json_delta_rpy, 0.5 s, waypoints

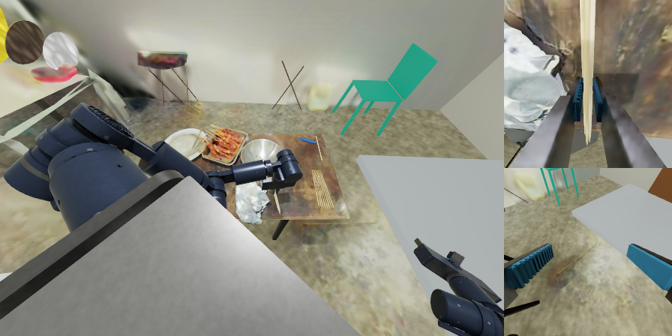R 647 -398 136, 76 2 -65, 2 -100 -1, 92. L 495 211 34, 0 0 -100, 76 -65 0, 12. Base. Head 41 56. Camera 133 54 809, 42 37 -83, 66 -75 0

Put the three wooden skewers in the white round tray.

{"right": {"position": {"x": -0.1, "y": -0.2, "z": -0.1}}, "left": {"position": {"x": -0.6, "y": -2.4, "z": 3.4}, "rotation": {"roll": -0.1, "pitch": 0.0, "yaw": -1.9}, "grip": 0.08}, "head": {"pan": -0.1, "tilt": -0.1}}
